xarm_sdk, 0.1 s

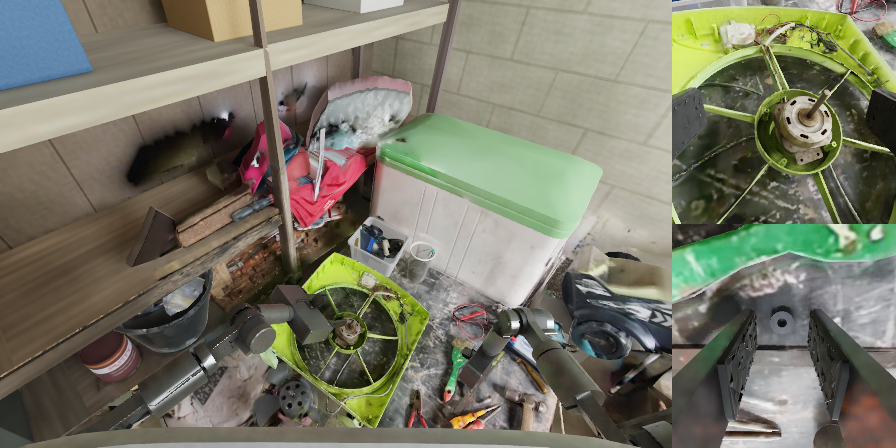R 470 -418 23, 0 -1 -100, 68 -74 1, 28. L 576 9 213, 46 -62 -64, -80 -60 0, 94. Base. Camera 58 2 1023, 74 0 -67, 0 -100 1
right.set_servo_cartesian([470.1, -418.2, 22.6, 179.6, 0.1, 42.6])
right.set_gripper_position(256)
left.set_servo_cartesian([575.7, 8.6, 212.9, 179.9, -50.4, -52.9])
left.set_gripper_position(850)
base.move(0.0, 0.0, 0.0)

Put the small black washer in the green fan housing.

right.set_servo_cartesian([470.6, -418.3, 20.0, 179.5, 0.0, 42.6])
right.set_gripper_position(242)
left.set_servo_cartesian([575.7, 8.7, 212.9, 179.8, -50.5, -52.9])
base.move(-0.1, 0.0, 0.0)
